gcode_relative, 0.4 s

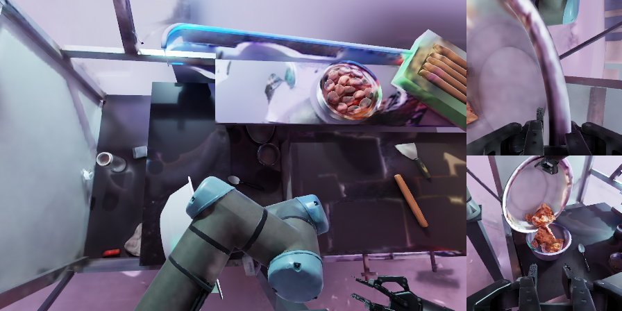R 251 -350 413, 27 72 -64, 94 -35 0, 34. L 375 87 431, -24 84 -49, -19 45 87, 17. Camera 473 18 993, 22 -8 -97, -2 -100 8

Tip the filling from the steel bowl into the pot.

T1 G91 G1 X0.0 Y0.0 Z0.0 A0.0 B0.0 C0.0 S33.7
T2 G91 G1 X1.3 Y-4.6 Z0.1 A0.0 B0.0 C0.0 S0.2
